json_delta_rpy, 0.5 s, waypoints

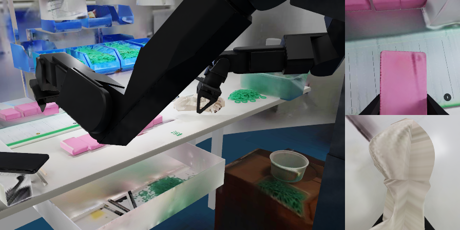R 428 -149 13, 26 27 -93, 72 -69 0, 27. L 627 270 67, 56 -7 -83, -13 -99 0, 41. Camera -278 641 405, 68 -64 -37, -68 -73 1

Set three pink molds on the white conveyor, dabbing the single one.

{"right": {"position": {"x": 1.4, "y": 0.3, "z": -5.1}, "rotation": {"roll": 0.1, "pitch": 0.0, "yaw": 0.4}, "grip": 0.23}, "left": {"position": {"x": 9.0, "y": 11.8, "z": -27.5}, "rotation": {"roll": 0.3, "pitch": 1.1, "yaw": 2.6}, "grip": 0.00}}
